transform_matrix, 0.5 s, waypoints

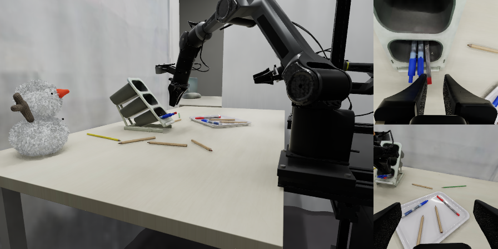R 178 -275 197, 97 13 -22, 16 -98 15, 100. L 443 -17 109, 34 -9 -93, 10 -98 14, 24. Camera 43 771 181, 40 -90 -18, -91 -40 0
right matrix: 0.195 0.161 0.968 0.178 0.179 -0.976 0.126 -0.275 0.964 0.148 -0.219 0.197; gripper: 0.100
left matrix: 0.933 0.105 0.343 0.443 0.145 -0.985 -0.094 -0.017 0.328 0.138 -0.934 0.109; gripper: 0.024

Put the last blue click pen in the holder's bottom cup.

right matrix: 0.194 0.160 0.968 0.178 0.178 -0.976 0.126 -0.275 0.965 0.148 -0.218 0.197
left matrix: 0.706 -0.384 0.594 0.344 -0.329 -0.922 -0.204 -0.136 0.626 -0.051 -0.778 0.089; gripper: 0.030
